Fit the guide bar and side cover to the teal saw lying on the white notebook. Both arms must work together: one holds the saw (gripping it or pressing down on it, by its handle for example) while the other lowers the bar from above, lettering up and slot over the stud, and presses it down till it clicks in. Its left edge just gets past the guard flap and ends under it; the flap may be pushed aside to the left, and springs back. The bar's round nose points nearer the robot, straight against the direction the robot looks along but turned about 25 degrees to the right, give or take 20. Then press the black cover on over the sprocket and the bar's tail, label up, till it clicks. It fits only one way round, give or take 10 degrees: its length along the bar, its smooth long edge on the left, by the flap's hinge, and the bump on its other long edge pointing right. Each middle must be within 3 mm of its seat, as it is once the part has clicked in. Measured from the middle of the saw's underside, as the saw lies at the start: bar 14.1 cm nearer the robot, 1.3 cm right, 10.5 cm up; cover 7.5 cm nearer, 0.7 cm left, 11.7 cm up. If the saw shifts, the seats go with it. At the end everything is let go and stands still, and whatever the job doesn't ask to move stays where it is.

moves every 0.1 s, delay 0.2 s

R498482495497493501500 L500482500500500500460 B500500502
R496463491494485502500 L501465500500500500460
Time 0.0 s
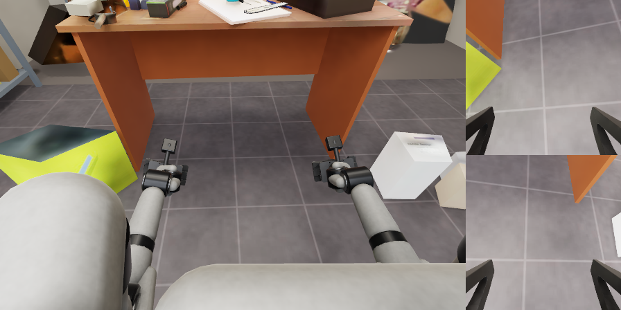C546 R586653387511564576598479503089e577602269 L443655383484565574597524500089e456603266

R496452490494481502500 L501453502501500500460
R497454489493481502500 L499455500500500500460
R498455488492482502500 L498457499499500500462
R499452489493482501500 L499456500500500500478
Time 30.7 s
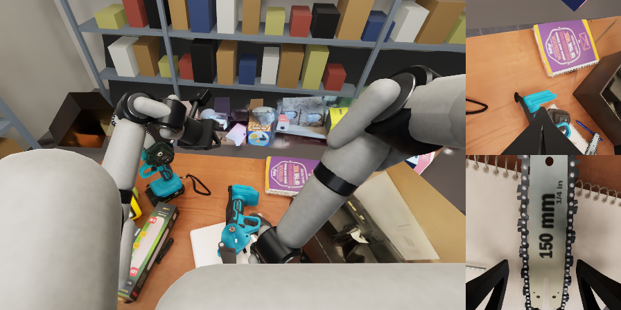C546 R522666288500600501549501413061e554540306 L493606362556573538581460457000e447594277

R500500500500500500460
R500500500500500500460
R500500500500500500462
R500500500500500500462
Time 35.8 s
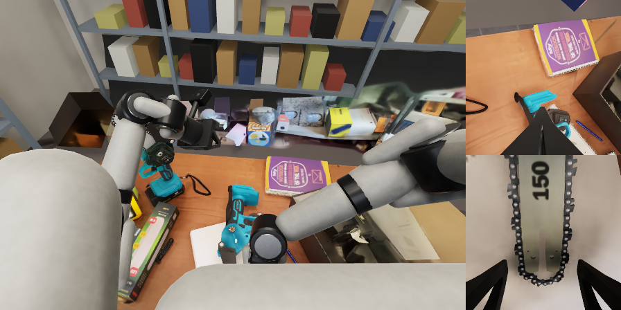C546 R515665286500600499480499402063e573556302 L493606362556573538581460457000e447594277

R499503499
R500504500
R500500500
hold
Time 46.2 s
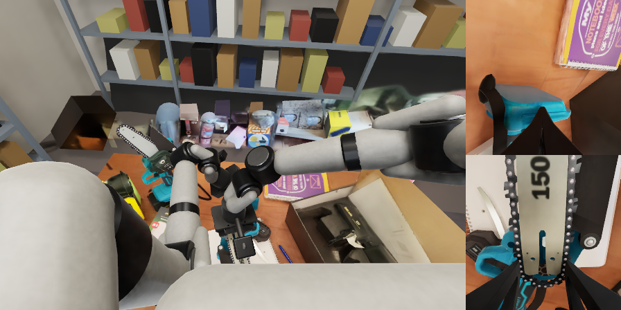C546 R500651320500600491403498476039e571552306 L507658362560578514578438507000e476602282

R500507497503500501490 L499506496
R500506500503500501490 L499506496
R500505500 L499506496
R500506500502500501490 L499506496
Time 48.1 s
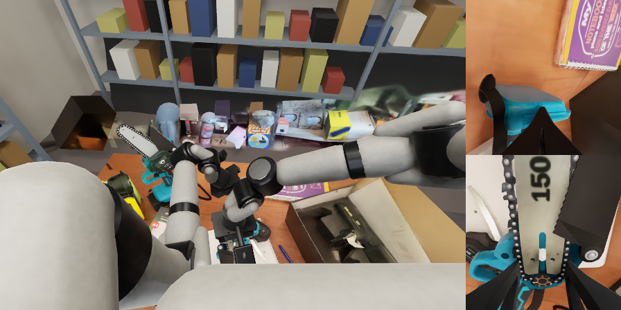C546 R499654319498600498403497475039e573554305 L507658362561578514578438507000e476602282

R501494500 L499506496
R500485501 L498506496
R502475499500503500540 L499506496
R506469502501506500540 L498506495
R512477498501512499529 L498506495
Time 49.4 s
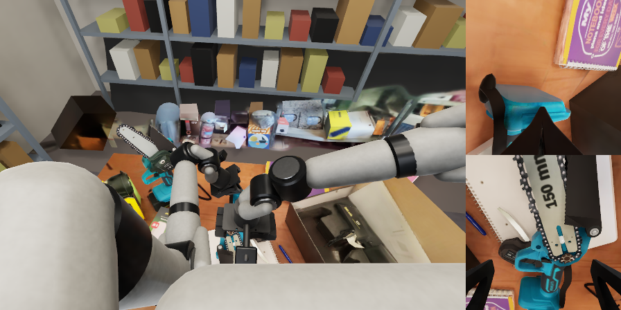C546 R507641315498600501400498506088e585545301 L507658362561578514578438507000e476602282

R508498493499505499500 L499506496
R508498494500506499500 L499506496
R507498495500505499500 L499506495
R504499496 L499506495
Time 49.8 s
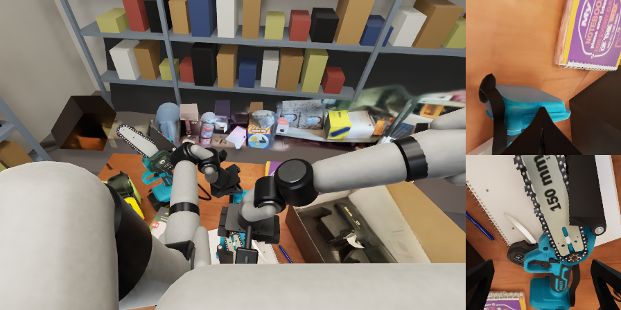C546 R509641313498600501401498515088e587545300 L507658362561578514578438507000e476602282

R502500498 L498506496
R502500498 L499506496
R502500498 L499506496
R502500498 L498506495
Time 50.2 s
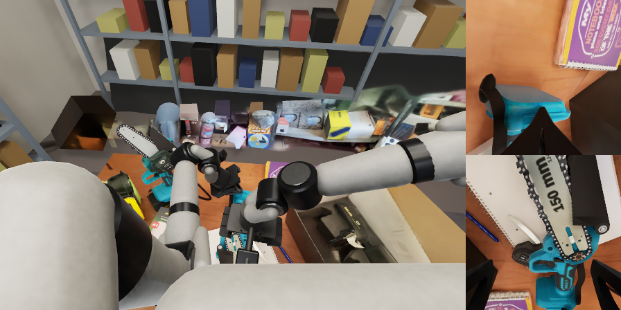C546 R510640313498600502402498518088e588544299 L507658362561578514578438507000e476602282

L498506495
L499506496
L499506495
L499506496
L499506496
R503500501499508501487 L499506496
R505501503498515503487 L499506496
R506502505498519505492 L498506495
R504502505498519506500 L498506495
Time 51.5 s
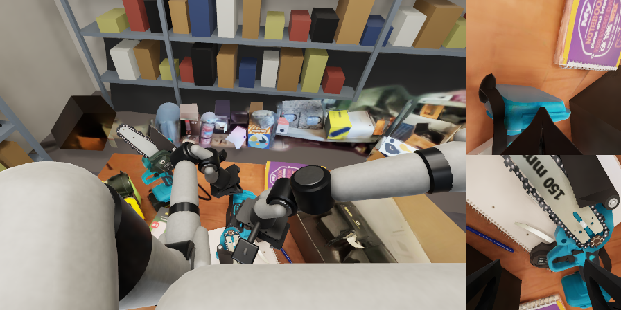C546 R514641314493600498413494549075e594547295 L507658362561578514578438507000e476602282

R505502505498519506500 L498506496
R505502506498519505500 L499506495
R505502506498519505500 L498506495
R504502505498519506500 L498506495
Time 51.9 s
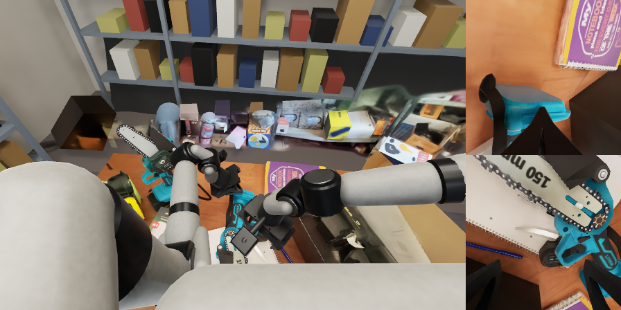C546 R517642316485599498430491570075e598550291 L507658362561578514578438507000e476602282

R506502505499519505500 L499506496
R506503505498519505500 L499506496
R505502505498519505500 L498506495
R506503506499520505500 L498506495
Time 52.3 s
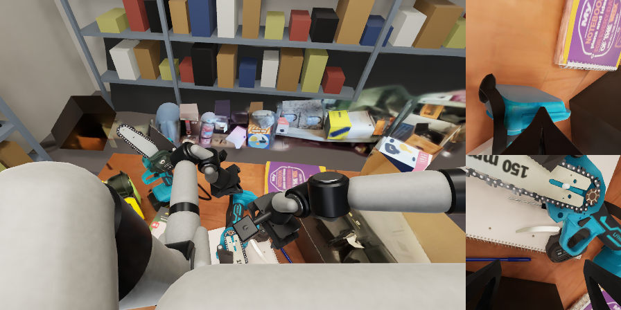C546 R519642318478598500451489587075e602553287 L507658362561578514578438507000e476602282

R506503504498519505500 L499506496
R507504504498519505500 L499506496
R507503505498519505500 L498506496
R507504504498519505500 L498506496
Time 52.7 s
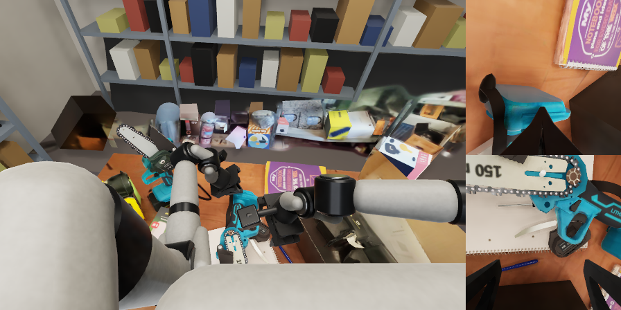C546 R522643320472596504477490597075e605558283 L507658362561578514578438507000e476602282

R507504504498519504500 L499506496
R507505503498519504500 L498506495
R506505503498519505500 L498506495
R506506503498519504500 L499506496
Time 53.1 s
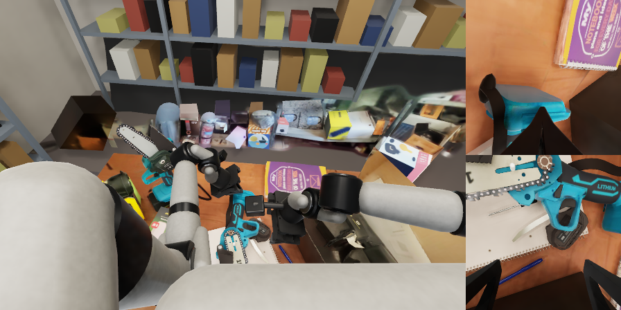C546 R524643322468594508501492600075e607563279 L507658362561578514578438507000e476602282

R506507502497519504500e500516489 L499506496
R504506501497519505500e500516489 L498506496
R506507504498519503500 L498506495
R507510503498519503500 L499506495
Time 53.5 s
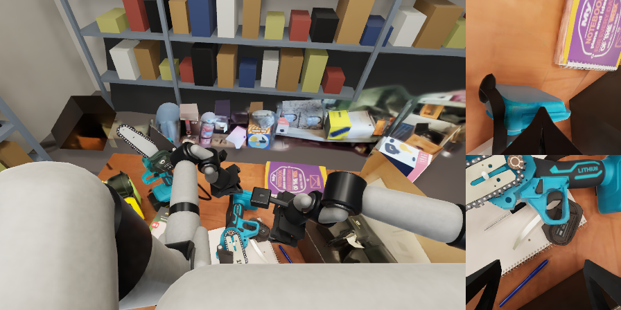C546 R526644323464592514527496596075e608570274 L507658362561578514578438507000e476602282

R504520501499517502500 L499506496
R501526501499514501500 L498506496
R501525501499511500500e489520492 L498506495
R502520503500509499500e490516493 L499506495
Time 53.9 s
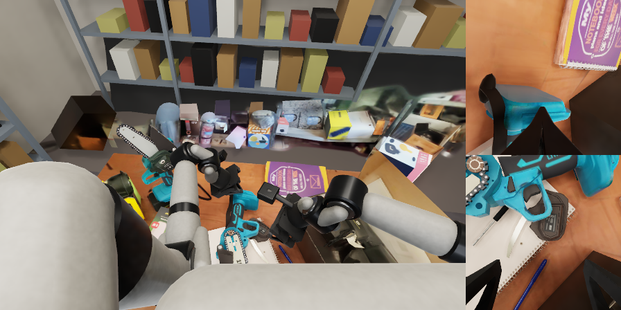C546 R528649325465591523553499585075e606579268 L507658362561578514578438507000e476602282

R499515504501508500500 L499506496
R498514502500507501500 L498506496
R500513501500505500500 L499506495
R501510503501505500500 L499506495
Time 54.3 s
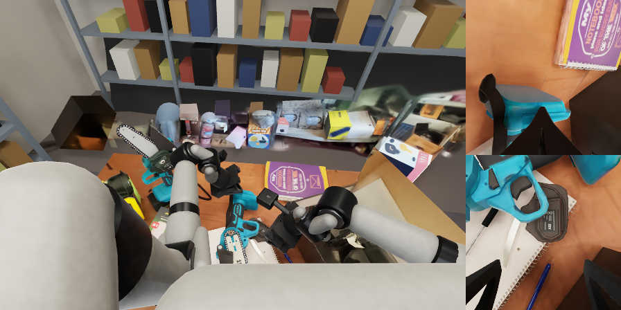C546 R529656326468591525561500579075e603586265 L507658362561578514578438507000e476602282

R501508504501505500500 L498506495
R501509503501505499500e490515489 L498506496
R502511502500504499500e489516487 L499506496
R503511499499503499500 L498506496
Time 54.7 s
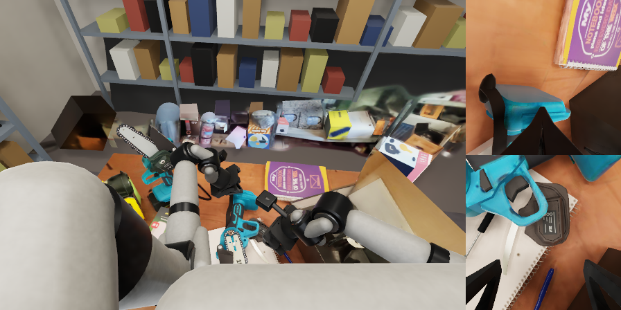C546 R528659326469591528566500575075e600589263 L507658362561578514578438507000e476602282

R503507498 L498506496
R504505500 L499506495
R504503501 L498506495
R505503501 L498506496
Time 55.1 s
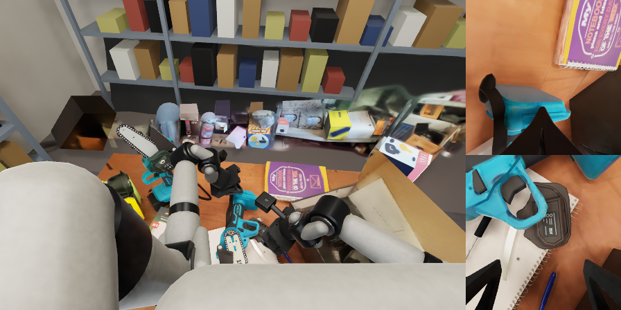C546 R527661326469591528568501574075e598593260 L507658362561578514578438507000e476602282

R504503501 L499506496
R504503501 L498506495
R504503501 L498506495
R504502501 L499506496
R503501501 L499506496
R502501501 L498506495
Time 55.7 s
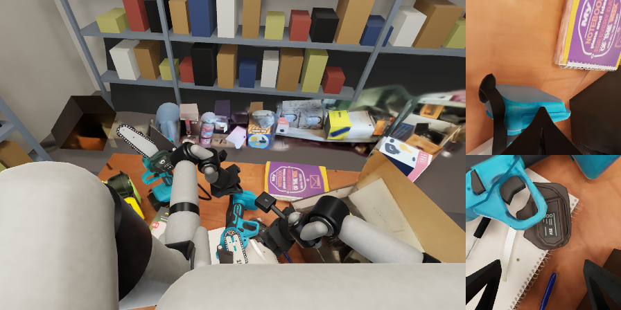C546 R527662326469591528568501573075e597594260 L507658362561578514578438507000e476602282

R502501500 L499506496
R498504502500501499495 L498506496
R493507505500502499495 L498506495
R492511505 L499506495
R490510504 L499506496
R490508504e490509497 L498506496
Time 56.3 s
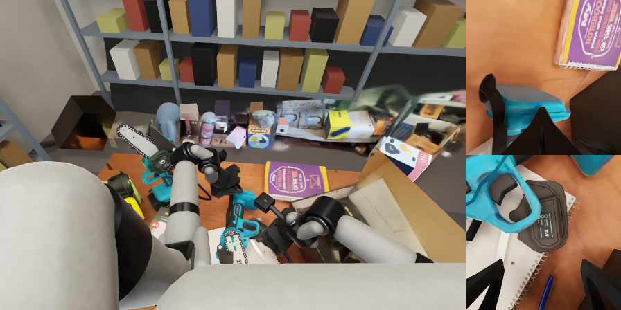C546 R527664327471592528570499572070e596595261 L508658362561578514578438507000e476602282

R489504502e491508495 L498506495
R489503501500499503500 L499506495
R492504501 L499506496
R493503503 L498506496
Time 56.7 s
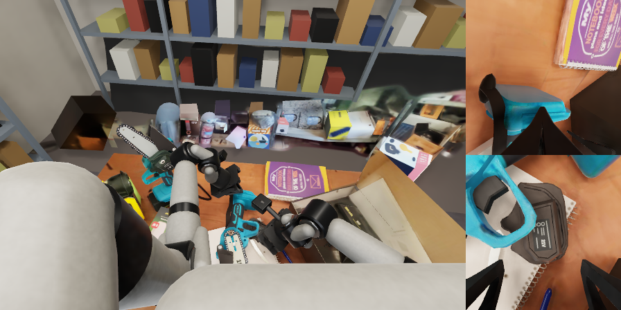C546 R526669329473592529570498571070e592598260 L508658362561578514578438507000e476602282

R491501504501499503500 L498506496
R491501504501499503500 L499506495
R492498503 L499506495
R492495503 L498506496
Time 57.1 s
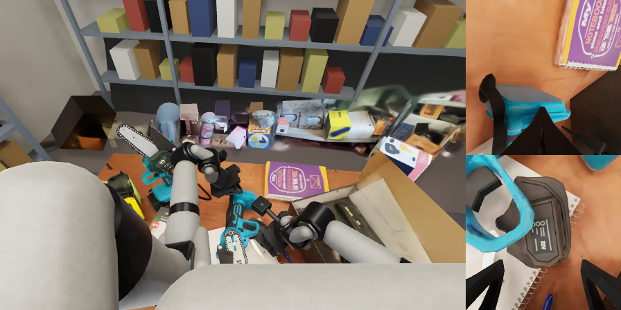C546 R527672330473592528570499571070e591599260 L508658362561578514578438507000e476602282

R491494503 L498506496
R491494503 L499506495
R492495502 L499506495
R493495502 L498506496
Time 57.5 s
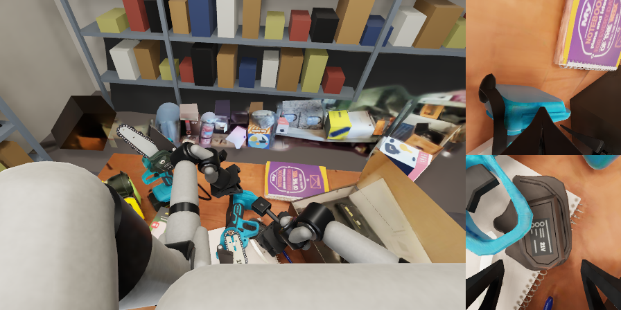C546 R526673330473592528570499571070e590599261 L508658362561578514578438507000e476602282

R494496501 L498506495
R495497500 L499506495
R497498500 L499506495
R499498500 L499506496
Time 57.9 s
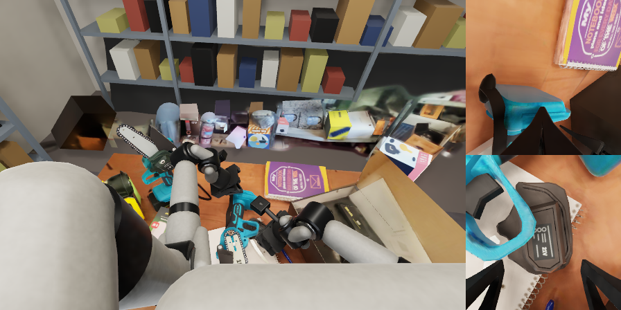C546 R525672330472592529570499571070e590599261 L508658362561578514578438507000e476602282

L498506496
Re498502497 L498506496
Re497503497 L499506495
L499506496
R502502498 L499506496
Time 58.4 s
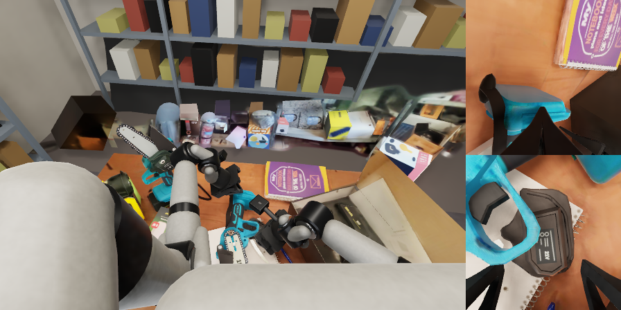C546 R524671331470591529569500572070e590599261 L508658362561578514578438507000e476602282

R502502499 L498506495
L498506496
L498506495
L498506495
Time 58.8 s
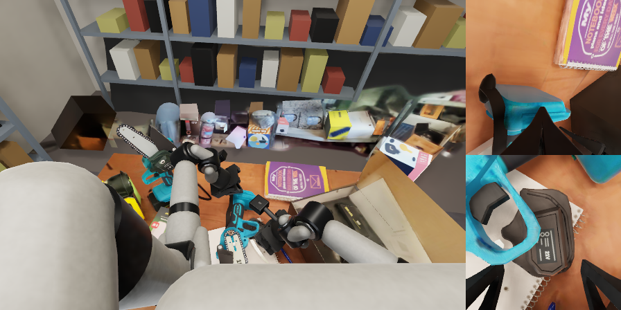C546 R524671330470591529569500572070e590599260 L508658362561578514578438507000e476602282

L498506496
L498506496
R498500502 L499506495
R496501504 L499506496
R496501504 L499506496
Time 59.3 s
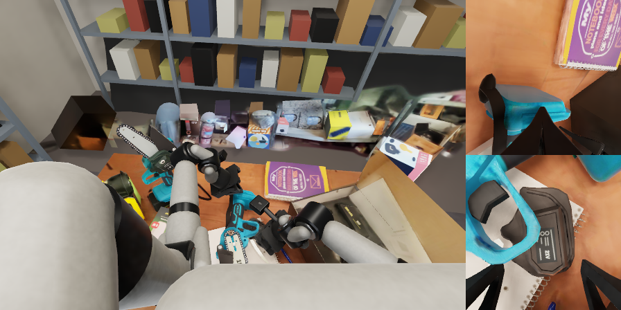C546 R524672330470591529570500572070e590599260 L508658362561578514578438507000e476602282

R497502503 L498506496
R497502505 L498506495
R498502505 L499506495
R498502503 L499506496
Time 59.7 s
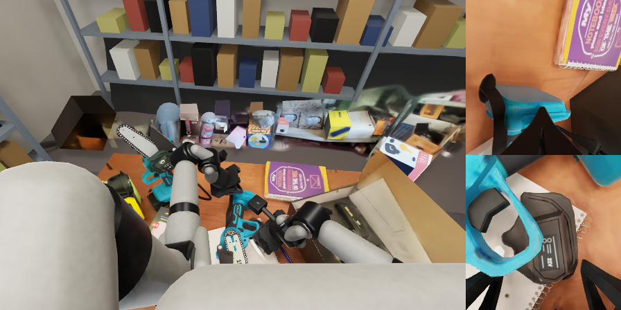C546 R523673331471591528570500571070e588600261 L508658362561578514578438507000e476602282

R498503502 L498506496
R497503502 L498506495
R497501501501499500460 L499506495
R497500501501499500460 L499506496
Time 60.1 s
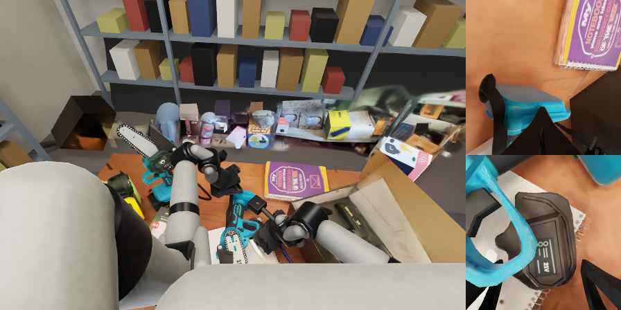C546 R523674332471591528570500571070e587601261 L508658362561578514578438507000e476602282

R500500500500500500460 L498506496
R500500500500500500460 L498506495
R500499500500500500460 L498506495
R500498500 L499506496
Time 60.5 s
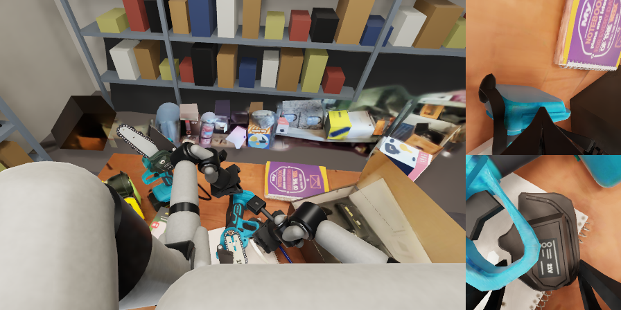C546 R523675332471591528570500571063e587601261 L508658362561578514578438507000e476602282

R500497499 L498506496
R500498499 L498506496
R499497500 L498506495
L498506495
L499506495
R500494494 L498506496
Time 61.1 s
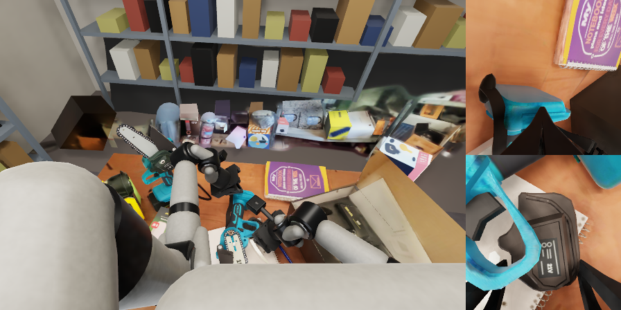C546 R522674332471591528570500571063e587601261 L508658362561578514578438507000e476602282

R502490490 L499506496
R505493479 L499506496
R508499471 L498506495
R509503466 L498506495
R508502467 L498506496
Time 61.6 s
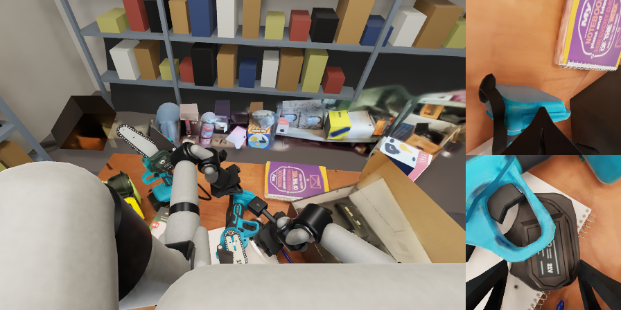C546 R523671329470591529570500572063e589600259 L508658362561578514578438507000e476602282

R506499470e509498473 L499506496
R506498471e508498473 L498506495
R505484481 L498506496
R504471489 L499506496
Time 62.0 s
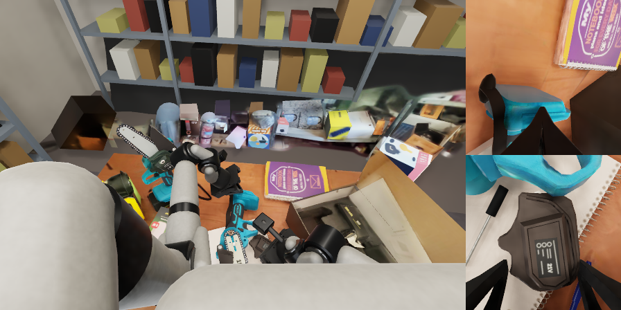C546 R526671315470591529570500572063e595599249 L508658362561578514578438507000e476602282

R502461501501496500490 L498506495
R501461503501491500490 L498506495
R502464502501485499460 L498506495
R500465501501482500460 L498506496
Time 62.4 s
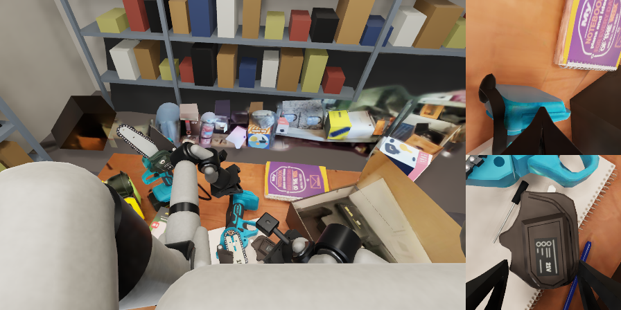C546 R527659310469591527567501574051e599595246 L508658362561578514578438507000e476602282

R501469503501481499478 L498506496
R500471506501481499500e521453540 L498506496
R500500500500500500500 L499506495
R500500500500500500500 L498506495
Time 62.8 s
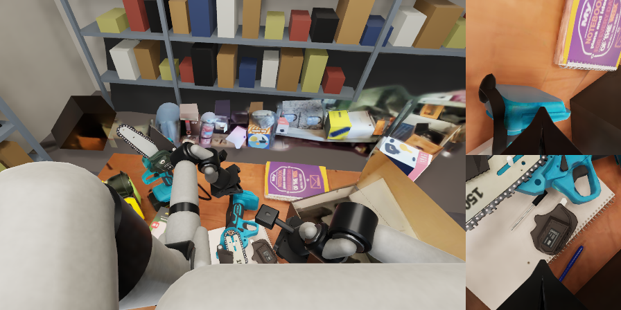C546 R525646309463591518547502588000e607585256 L508658362561578514578438507000e476602282

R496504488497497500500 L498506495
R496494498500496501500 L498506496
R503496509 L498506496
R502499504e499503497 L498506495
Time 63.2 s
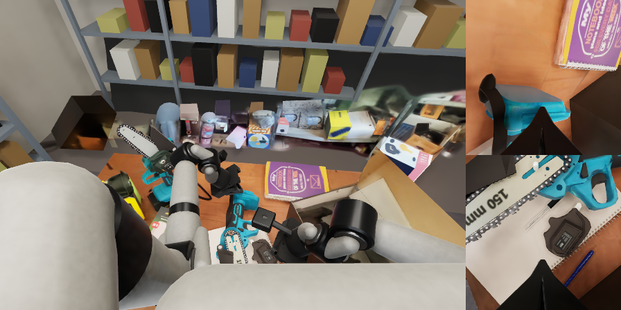C546 R524646307461591514543505590000e609580260 L508658362561578514578438507000e476602282

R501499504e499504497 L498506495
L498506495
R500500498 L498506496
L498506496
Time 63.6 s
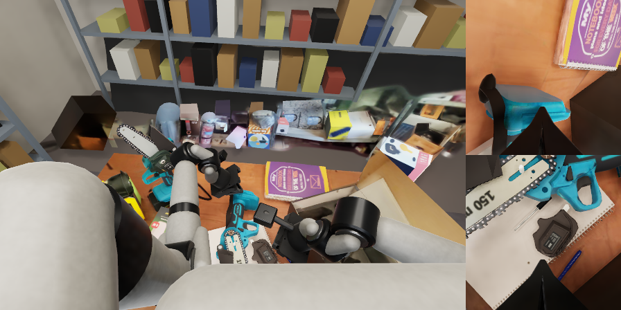C546 R525645309462591517543501590000e609580260 L508658362561578514578438507000e476602282

L498506495
L498506495
L498506495
L498506495
L498506496
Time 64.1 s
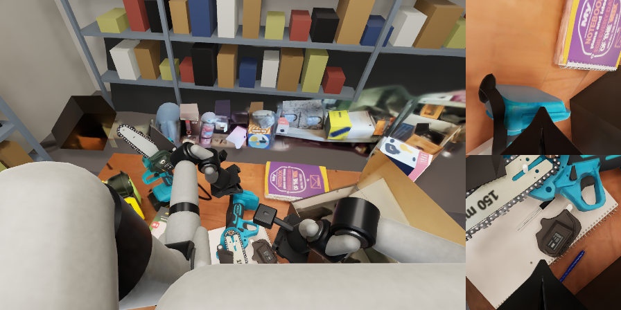C546 R525645309462591516543502590000e609580259 L508658362561578514578438507000e476602282

L498506495
L498506495
L498506495
L498506495
R501505504500498499540 L498506495
R501510507501495498540 L498506495
R502514510502494497540 L498506496
R500511511502493497540e499487520 L498506496
R501511512503493497540e499486521 L498506496
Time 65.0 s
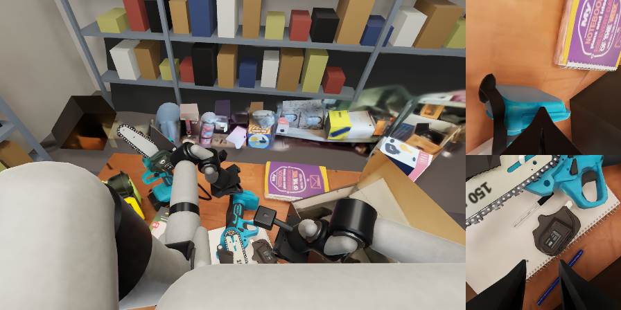C546 R526648310463592515539501592036e609579261 L508658362561578514578438507000e476602282

R502509514503494498532 L498506495
R502510513503494498516 L498506495
R501512509502493497506 L498506496
R500512509502493497500 L498506496
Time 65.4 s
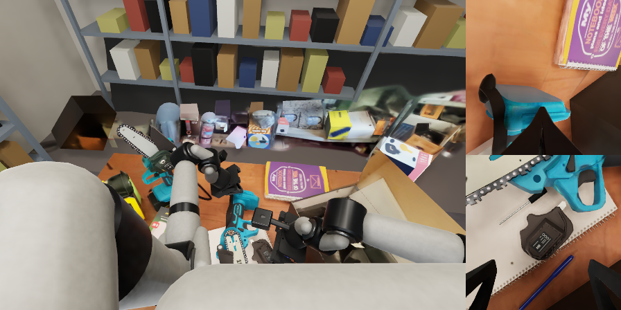C546 R527653314466593514531497595086e608576267 L508658362561578514578438507000e476602282

R498511510502494498500 L498506495
R497512508502496499500 L498506495
R496514505e493503507 L498506496
R495514503 L498506496
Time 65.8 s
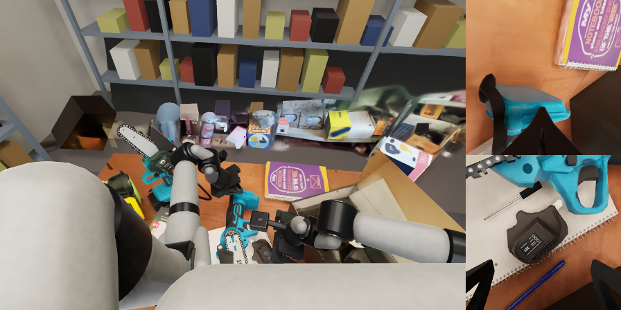C546 R527658317468594513523494597088e606576271 L508658362561578514578438507000e476602282

R495511503 L498506495
R494508504 L498506495
R496505502 L498506496
R497505501 L498506496
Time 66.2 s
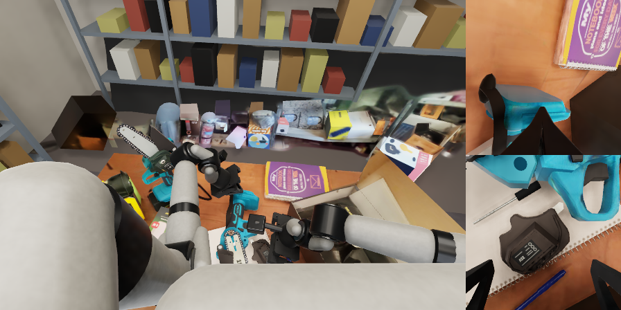C546 R526663318469594513522494597088e604578272 L508658362561578514578438507000e476602282

R497506500 L498506495
R496508500 L498506496
R496508501 L498506495
R496507501 L498506495
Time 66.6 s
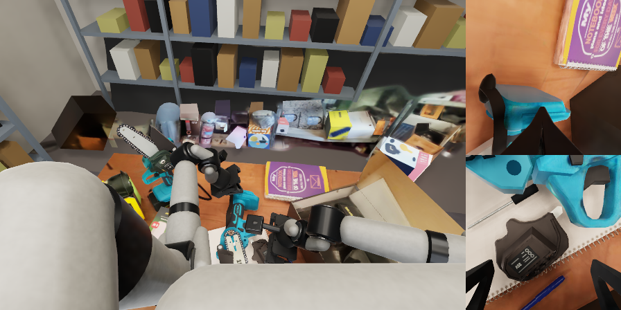C546 R525665319468594513522494597088e602579273 L508658362561578514578438507000e476602282

R497504500 L498506496
R499501500 L498506496
R499501500 L498506495
L498506495
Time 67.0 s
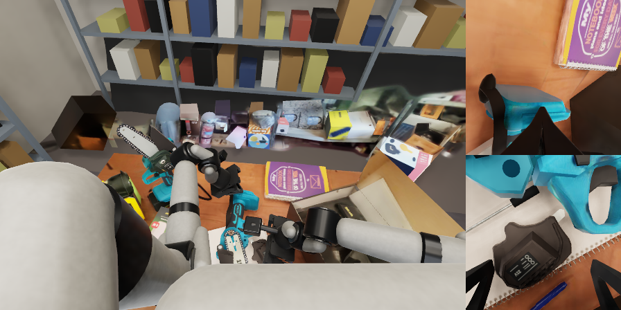C546 R524668319468594513522494597088e601581273 L508658362561578514578438507000e476602282

L498506496
L498506496
L498506496
L498506496
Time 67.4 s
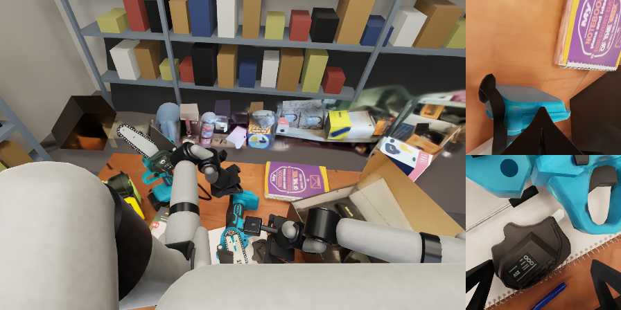C546 R524668319468594513522494597088e601581273 L508658362561578514578438507000e476602282

R499502497499500501500 L498506495
R498503495 L498506495
R498503495 L498506496
R498503495498500501500 L498506496
R498504495498500501500 L498506495
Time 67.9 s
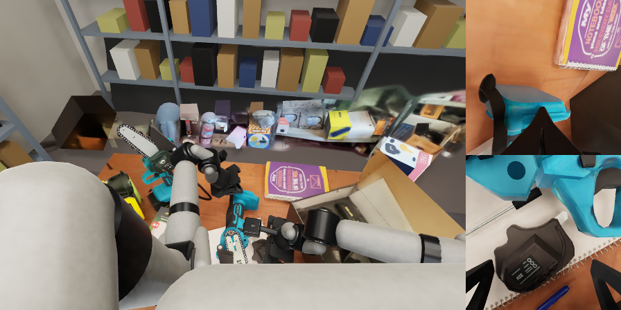C546 R523668318467594513522494597088e601581272 L508658362561578514578438507000e476602282

R498503495 L498506495
R498504497 L498506495
R497504498 L498506496
R498503498 L498506496
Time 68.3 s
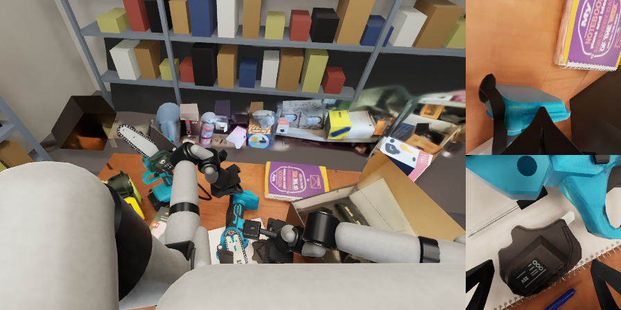C546 R523670317467594512522495597088e600582272 L508658362561578514578438507000e476602282

R498501499 L498506496
L498506495
L498506495
L498506496
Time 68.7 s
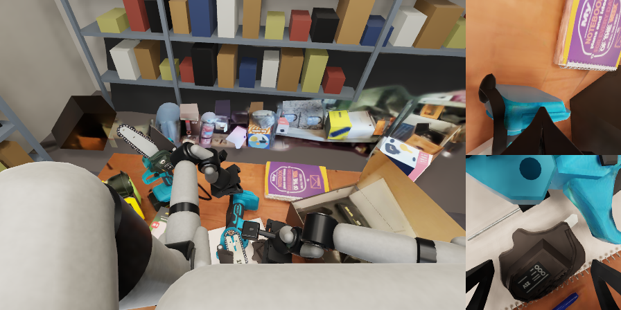C546 R522671317467594512522496597088e600583272 L508658362561578514578438507000e476602282

L498506495
L498506496
L498506496
R499502500499500501500 L498506495
R499504500 L498506495
R499506500 L498506495
R498505502499501501500 L498506496
R497504502 L498506495
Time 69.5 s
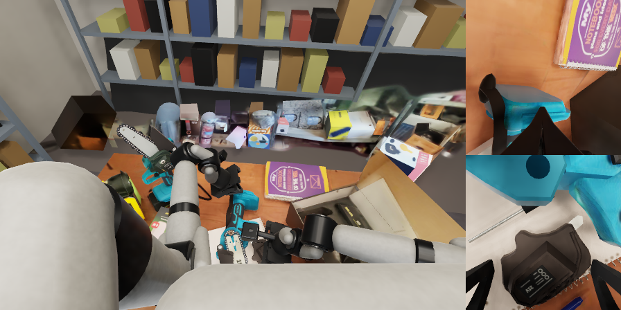C546 R522672316466593511522497598088e599583272 L508658362561578514578438507000e476602282

R498503502 L498506495
R499501501500500501460 L498506495
R500500502500500500460 L498506495
R502499502500500500460 L498506495
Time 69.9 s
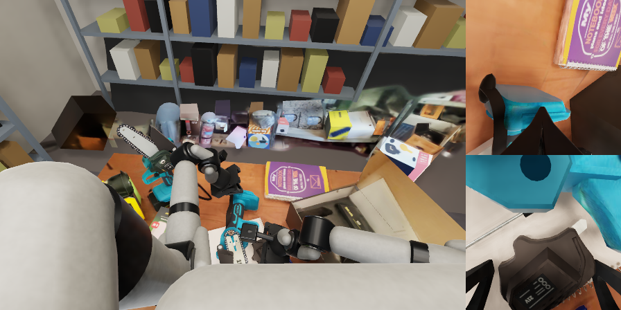C546 R521674316465593510522498597088e598585272 L508658362561578514578438507000e476602282

R502499502500500500460 L498506496
R502499502500500500460 L498506495
R501499502 L498506495
R501499503 L498506495
